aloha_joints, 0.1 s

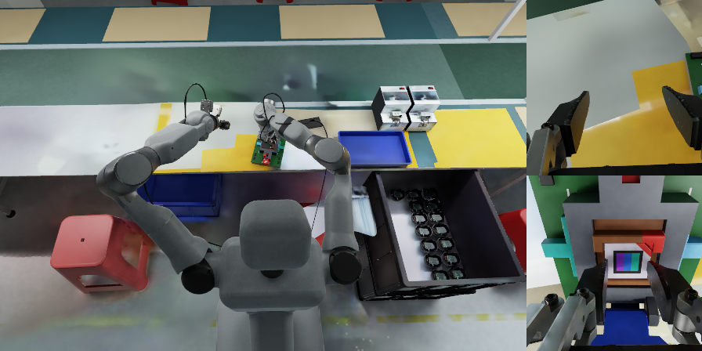R joints -142 -86 94 50 0 30 -68, 672 -24 61, 25 -7 -97, 23 97 -1, 35. L joints 102 58 -59 -92 -146 25 -15, 668 203 219, 59 -12 -80, -22 -98 -1, 60. Camera -160 26 1257, 47 -1 -88, -2 -100 0
[1.788, 1.021, -1.030, -1.602, -2.542, 0.441, -0.256, 0.60, -2.475, -1.501, 1.639, 0.867, 0.001, 0.523, -1.194, 0.35]

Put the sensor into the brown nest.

[1.788, 1.021, -1.030, -1.602, -2.542, 0.441, -0.256, 0.60, -2.488, -1.498, 1.660, 0.866, -0.024, 0.520, -1.202, 0.23]
